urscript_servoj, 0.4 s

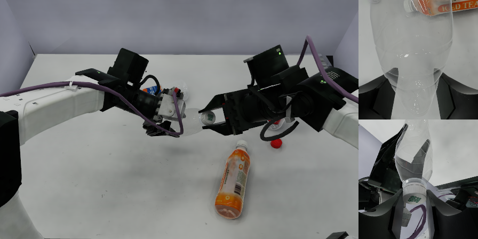R joints 34 75 71 -46 -10 103, 263 -59 243, 44 49 -75, -77 -23 -60, 29. L joints -29 100 74 -28 51 71, 322 6 146, -5 -86 -52, -90 26 -35, 51. Camera -115 4 709, 63 0 -78, 0 -100 0
servoj([0.5985, 1.3048, 1.2416, -0.8106, -0.1736, 1.8051]) # right
rq_move(173) # right
servoj([-0.5014, 1.7503, 1.2949, -0.4930, 0.8842, 1.2473]) # left
rq_move(113) # left

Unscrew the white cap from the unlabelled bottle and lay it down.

servoj([0.6373, 1.4035, 1.4125, -0.8777, -0.1343, 0.8682]) # right
rq_move(255) # right
servoj([-0.5014, 1.7530, 1.2959, -0.4941, 0.8830, 1.2483]) # left
rq_move(225) # left
